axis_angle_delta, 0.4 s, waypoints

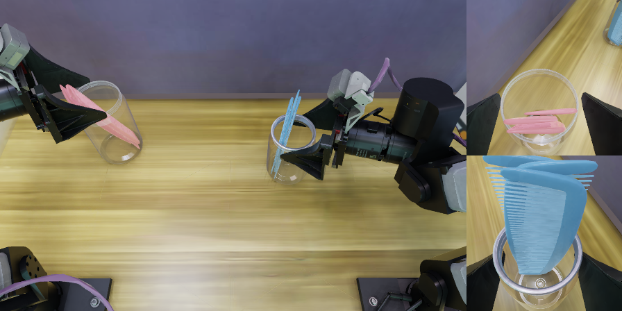R 250 -103 115, 36 92 -17, 93 -36 5, 75. L 301 244 167, 50 -85 -14, -86 -51 0, 87. Camera -72 1 572, 53 0 -85, 0 -100 0

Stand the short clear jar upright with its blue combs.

right position: -0.9 0.2 -0.8; rotation: 0.85 0.47 0.24 5.0; gripper: 3.3
left position: 0.0 0.0 0.0; rotation: 0.33 -0.94 0.01 0.1
